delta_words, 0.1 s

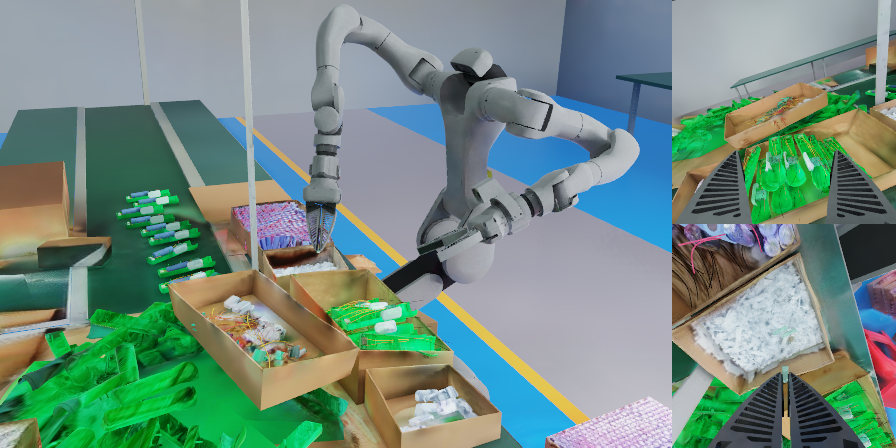R -46 691 1725, -8 90 -43, 98 0 -18, 6. L 212 592 1435, -89 35 -30, -21 28 94, 119. Camera 818, 0 34 94, 100 0 0

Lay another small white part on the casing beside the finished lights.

R left 11 up 1 away 5 cw 2 close 4 L right 0 tipaway 0
